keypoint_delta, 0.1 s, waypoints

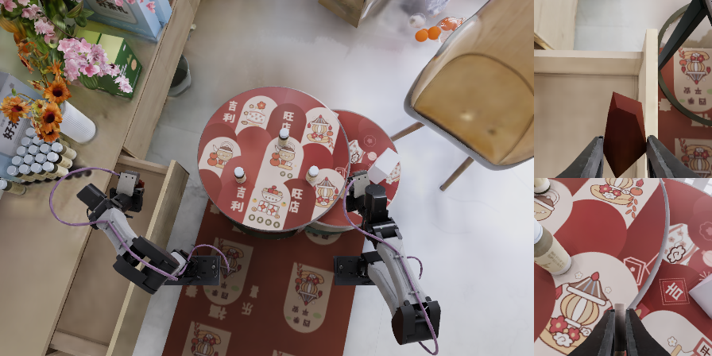R 283 1138 262, -20 68 70, 96 1 27, 7. L -453 1148 251, 12 81 57, 98 1 -21, 28. Camera 1262, 0 97 25, 100 0 0

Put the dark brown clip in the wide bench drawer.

R456509490519498506507498500 L462532499489494508544497497
